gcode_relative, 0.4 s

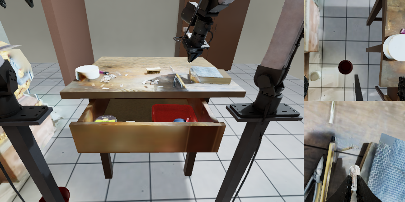R 312 -226 90, 40 5 -91, 18 -98 3, 8. L 270 442 299, 44 -1 -90, -1 -100 1, 94. Camera -411 -3 286, 86 -6 -50, -5 -100 2

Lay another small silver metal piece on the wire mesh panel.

T1 G91 G1 X5.5 Y-46.4 Z0.0 A0.3 B0.2 C-0.3 S3.2
